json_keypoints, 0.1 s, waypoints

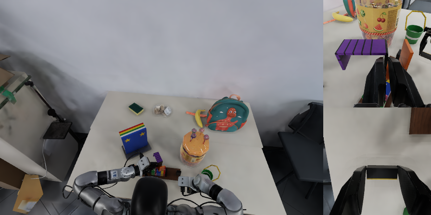R 182 -191 39, 3 25 -97, 100 -4 2, 36. L 255 -6 153, 46 -84 -28, -88 -48 1, 4. Camera -78 -38 1030, 64 3 -77, 8 -100 3
{"right": {"points": [178.4, -221.0, 155.0, 153.8, -189.4, 38.5, 209.9, -191.9, 39.5]}, "left": {"points": [199.4, 95.2, 187.1, 244.2, -11.6, 153.5, 265.0, -0.2, 153.2]}}

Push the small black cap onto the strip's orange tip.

{"right": {"points": [165.8, -218.8, 176.7, 180.4, -158.6, 73.5, 199.9, -162.6, 75.8]}, "left": {"points": [199.5, 94.8, 188.2, 245.0, -11.2, 153.5, 262.6, -1.6, 153.3]}}
